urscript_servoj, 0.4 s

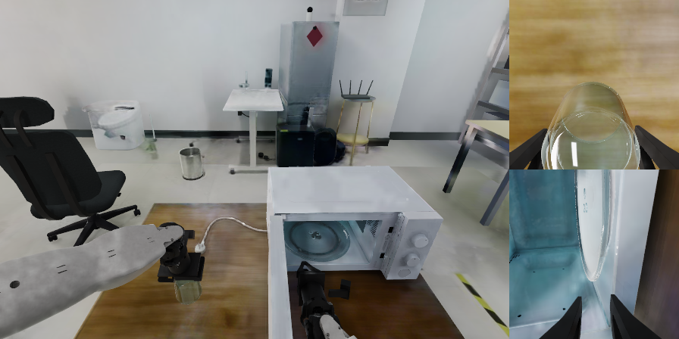R joints -4 -10 24 97 -98 24 -20, 663 -92 74, 98 -1 -21, -21 0 -98, 24. L joints 72 53 -92 -93 132 39 -53, 639 257 65, 26 -1 -97, -1 -100 0, 69. Torso joints -372. Base. Camera 148 60 692, 88 -1 -48, -1 -100 0
servoj([-0.0687, -0.1735, 0.4114, 1.6996, -1.7018, 0.4262, -0.3412]) # right
rq_move(188) # right
servoj([1.2541, 0.9329, -1.6117, -1.6152, 2.2997, 0.6844, -0.9274]) # left
rq_move(59) # left
set_torso([-0.372])
set_base([0.000, 0.000, 0.0000])

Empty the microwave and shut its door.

servoj([-0.1155, -0.1600, 0.4064, 1.6388, -1.7137, 0.4138, -0.3330]) # right
rq_move(190) # right
servoj([1.2528, 0.9328, -1.6116, -1.6132, 2.2968, 0.6829, -0.9274]) # left
rq_move(0) # left
set_base([0.000, 0.000, 0.0001])
